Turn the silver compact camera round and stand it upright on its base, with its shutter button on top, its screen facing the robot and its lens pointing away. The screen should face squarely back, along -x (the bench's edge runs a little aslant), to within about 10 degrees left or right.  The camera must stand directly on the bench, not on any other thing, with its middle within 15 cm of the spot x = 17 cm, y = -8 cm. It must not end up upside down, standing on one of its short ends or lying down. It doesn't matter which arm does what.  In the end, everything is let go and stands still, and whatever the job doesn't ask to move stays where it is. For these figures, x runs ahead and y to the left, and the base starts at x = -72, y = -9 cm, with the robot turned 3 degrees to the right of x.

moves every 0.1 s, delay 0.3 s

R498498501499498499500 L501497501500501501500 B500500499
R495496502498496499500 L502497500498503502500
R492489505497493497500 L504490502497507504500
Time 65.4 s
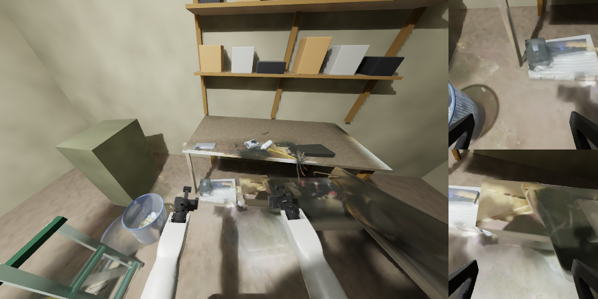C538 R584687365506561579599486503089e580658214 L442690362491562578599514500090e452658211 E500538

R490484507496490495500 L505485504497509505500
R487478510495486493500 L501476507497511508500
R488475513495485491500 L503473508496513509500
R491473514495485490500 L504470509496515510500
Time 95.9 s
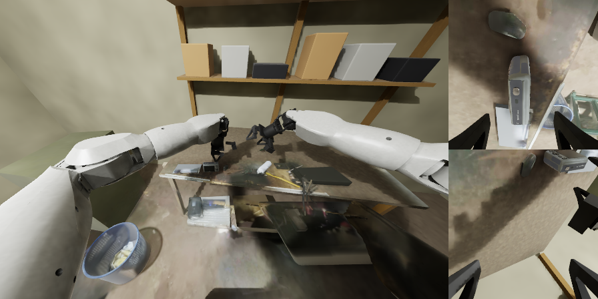C538 R535597394442574533419446479084e638558293 L486618387485599498506499400060e419560310 E500538

hold
hold
hold
hold
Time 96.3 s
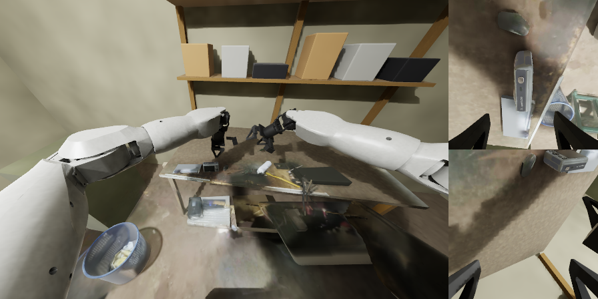C538 R535597394442574533419446479084e638558293 L486614388485599499506500400060e419556310 E500538

hold
hold
hold
hold
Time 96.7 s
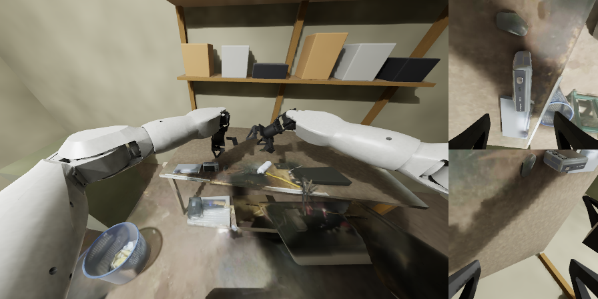C538 R535597394442574533419446479084e638558293 L486614388485599499506500400060e419556310 E500538

hold
hold
hold
hold
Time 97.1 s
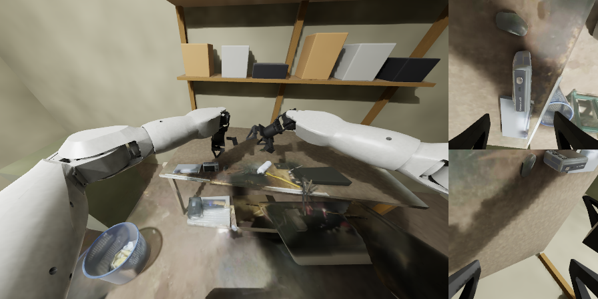C538 R535597394442574533419446479084e638558293 L486614388485599499506500400060e419556310 E500538

hold
hold
hold
hold
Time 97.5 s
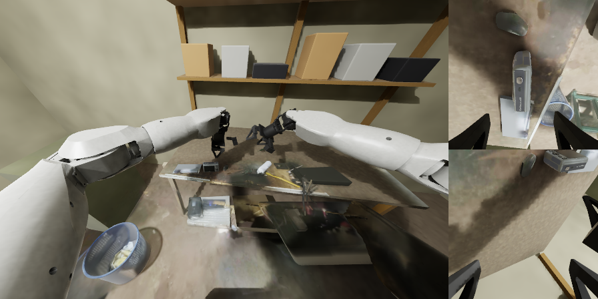C538 R535597394442574533419446479084e638558293 L486614388485599499506500400060e419556310 E500538

done
